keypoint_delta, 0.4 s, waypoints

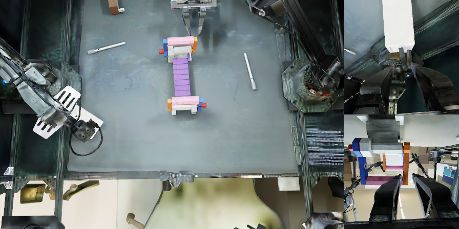R 68 915 456, 4 35 -94, 100 4 6, 21. L -348 848 174, -28 94 19, -57 0 -82, 32. Camera 1039, -1 98 18, 100 1 0

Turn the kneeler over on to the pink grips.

R500500500495500500504500500 L487541506497500494499501503
